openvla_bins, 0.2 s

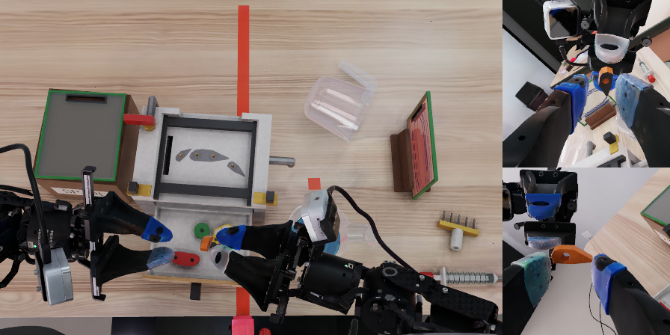R -37 86 640, -95 -30 8, 21 -45 87, 27. L -91 85 621, 99 10 -10, -5 90 43, 20. Camera 896, 0 -29 -96

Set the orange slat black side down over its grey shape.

123 118 141 126 154 117 44 116 131 115 119 122 118 53
